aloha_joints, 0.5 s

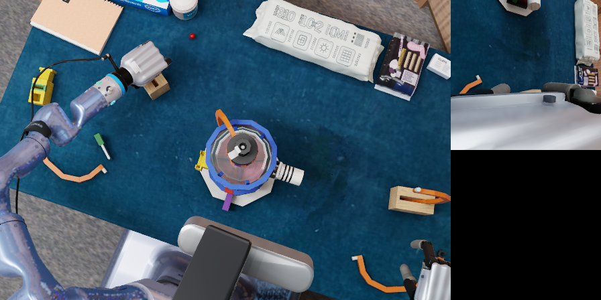R joints 16 -45 -18 -116 -86 102 6, 307 -385 284, 39 51 -76, 88 2 47, 41, tips -23 76 135, -29 134 135, -29 84 76, -47 87 73, -63 88 64. L joints -35 -87 -38 -55 130 21 -5, 539 308 75, 0 -1 -100, 82 -57 0, 67, tips 33 66 137, 38 151 134, 36 85 76, 53 87 71, 71 91 66. Camera 214 -22 1363, 16 6 -99, 35 -94 0
[-0.609, -1.514, -0.666, -0.963, 2.273, 0.366, -0.096, 0.68, 0.033, 0.066, 0.137, 0.038, 0.151, 0.134, 0.036, 0.085, 0.076, 0.053, 0.087, 0.071, 0.071, 0.091, 0.066, 0.275, -0.781, -0.307, -2.017, -1.507, 1.780, 0.102, 0.41, -0.023, 0.076, 0.135, -0.029, 0.134, 0.135, -0.029, 0.084, 0.076, -0.047, 0.087, 0.073, -0.063, 0.088, 0.064]

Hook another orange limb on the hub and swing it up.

[-0.615, -1.576, -0.642, -0.875, 2.289, 0.417, -0.098, 0.76, 0.033, 0.066, 0.137, 0.038, 0.150, 0.134, 0.036, 0.085, 0.076, 0.053, 0.087, 0.071, 0.071, 0.091, 0.066, 0.275, -0.781, -0.307, -2.016, -1.507, 1.780, 0.103, 0.49, -0.023, 0.076, 0.135, -0.029, 0.134, 0.134, -0.029, 0.084, 0.076, -0.047, 0.087, 0.073, -0.063, 0.088, 0.064]
